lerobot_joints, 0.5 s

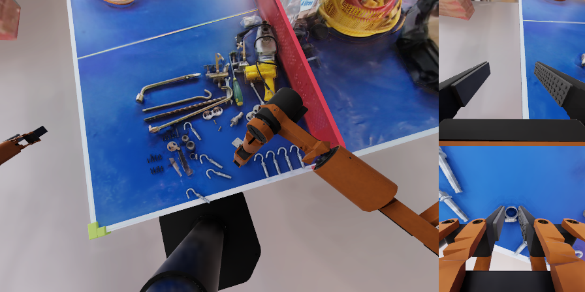R joints 110 -73 -127 -77 25 84 1, 277 -254 17, 1 0 -100, 47 -88 0, 23. L joints -79 -90 104 -101 16 46 -21, 534 384 147, 71 0 -71, 2 -100 2, 72. Torso joints 120. Base. Camera 194 -172 651, 23 -1 -97, -28 -96 -5
{"right_j1.pos": 110.1, "right_j2.pos": -73.1, "right_j3.pos": -126.6, "right_j4.pos": -76.7, "right_j5.pos": 25.1, "right_j6.pos": 83.9, "right_j7.pos": 1.3, "right_grip.pos": 32, "left_j1.pos": -78.6, "left_j2.pos": -89.9, "left_j3.pos": 103.9, "left_j4.pos": -100.5, "left_j5.pos": 15.9, "left_j6.pos": 46.1, "left_j7.pos": -20.9, "left_grip.pos": 99, "t1.pos": 120.0, "forward.pos": 0.0, "left.pos": 0.0, "turn_left.pos": 0.0}

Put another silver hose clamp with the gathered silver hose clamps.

{"right_j1.pos": 110.1, "right_j2.pos": -72.9, "right_j3.pos": -126.1, "right_j4.pos": -79.7, "right_j5.pos": 25.1, "right_j6.pos": 86.7, "right_j7.pos": 1.7, "right_grip.pos": 27, "left_j1.pos": -78.6, "left_j2.pos": -89.9, "left_j3.pos": 103.9, "left_j4.pos": -100.5, "left_j5.pos": 15.9, "left_j6.pos": 46.1, "left_j7.pos": -20.9, "left_grip.pos": 99, "t1.pos": 120.0, "forward.pos": 0.0, "left.pos": 0.0, "turn_left.pos": 0.0}
